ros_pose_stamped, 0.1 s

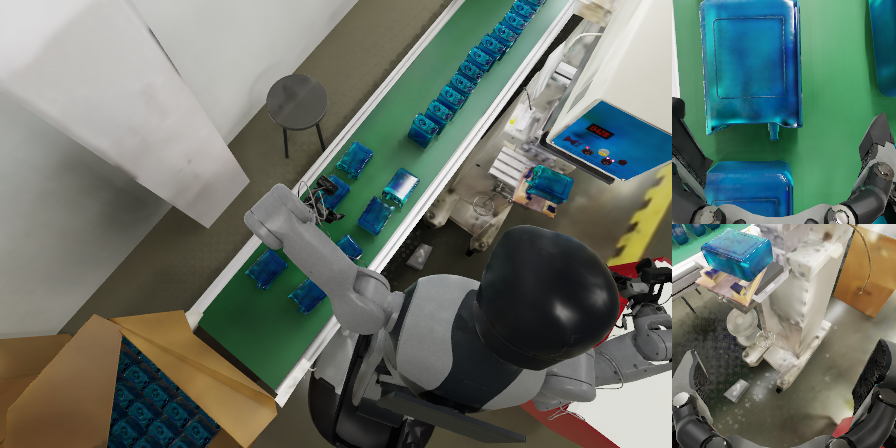R 360 -452 239, 89 36 -28, 38 -93 1, 121. L 302 434 72, 61 -24 -76, -36 -93 1, 120. Camera -46 295 1290, 23 8 -97, 31 -95 0
right_pose: {position: {x: 0.3596, y: -0.4517, z: 0.2392}, orientation: {x: -0.784, y: -0.156, z: -0.590, w: 0.111}}
right_gripper: {position: 0.1206}
left_pose: {position: {x: 0.3022, y: 0.4342, z: 0.0721}, orientation: {x: 0.922, y: -0.168, z: 0.342, w: 0.070}}
left_gripper: {position: 0.1203}

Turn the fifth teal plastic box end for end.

left_pose: {position: {x: 0.3104, y: 0.3972, z: 0.0780}, orientation: {x: 0.932, y: -0.174, z: 0.311, w: 0.075}}
left_gripper: {position: 0.1206}
